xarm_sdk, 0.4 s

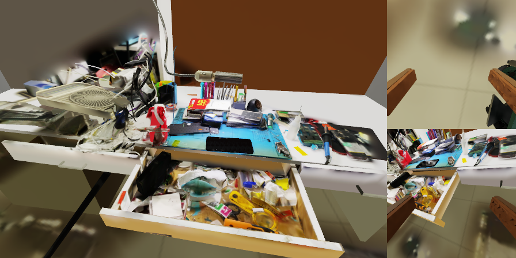R 562 -527 162, 83 35 -43, 24 -92 -30, 72. L 236 419 -384, 15 0 -99, 2 -100 0, 72. Base. Camera 368 1 529, 82 0 -57, 0 -100 0
right.set_servo_cartesian([562.4, -526.7, 162.3, -144.7, -58.4, -16.6])
right.set_gripper_position(850)
left.set_servo_cartesian([236.1, 419.0, -384.4, -180.0, -8.4, 1.3])
left.set_gripper_position(850)
base.move(0.0, 0.0, 0.0)

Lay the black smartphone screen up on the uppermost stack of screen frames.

right.set_servo_cartesian([562.4, -527.0, 162.3, -144.7, -58.4, -16.7])
left.set_servo_cartesian([236.2, 419.0, -384.4, -180.1, -8.4, 1.4])
base.move(20.0, 1.5, 0.4)
